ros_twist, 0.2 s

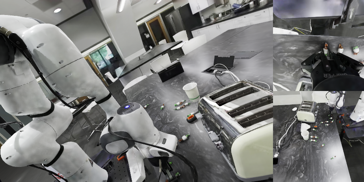R 314 -160 15, 0 0 -100, 7 100 0, 21. Camera 309 -533 512, 13 94 -31, 84 -27 -47

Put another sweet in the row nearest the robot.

twist: {linear: {x: 0.000, y: 0.000, z: 0.000}, angular: {x: 0.00, y: 0.00, z: 0.00}}
gripper: {position: 0.042}
